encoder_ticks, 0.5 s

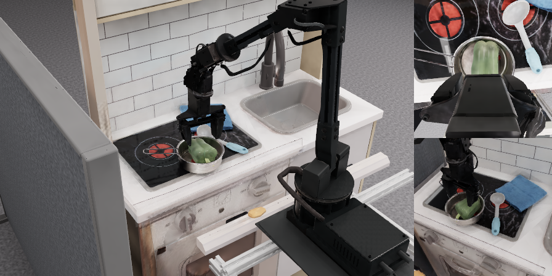R joints 17 5 33 4 51 21, 258 80 74, -2 1 -100, -12 -99 -1, 56. Camera -462 528 651, 69 -44 -57, -54 -84 0
2238,2100,2421,2096,2631,2286,56

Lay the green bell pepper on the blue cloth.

2241,2120,2435,2084,2587,2291,56
